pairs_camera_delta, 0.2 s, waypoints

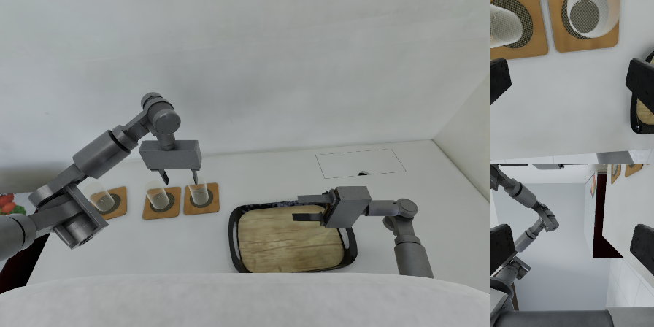R 160 134 688, -100 1 0, 1 65 76, 94. L -221 59 811, 1 65 76, 100 -1 0, 94. Base. Head 0 50. Camera 871, 0 -65 -76

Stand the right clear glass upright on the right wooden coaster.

done
